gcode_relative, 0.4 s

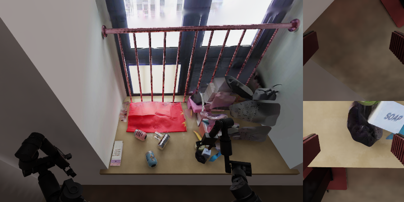R 465 -390 157, 0 8 -100, -4 -100 -8, 86. L 215 534 391, -7 -3 -100, -66 -75 7, 86. Camera -87 -1 1305, 70 3 -71, 1 -100 -3

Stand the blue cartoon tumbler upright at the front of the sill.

T1 G91 G1 X41.1 Y179.2 Z-40.3 A4.7 B1.5 C3.6 S85.6
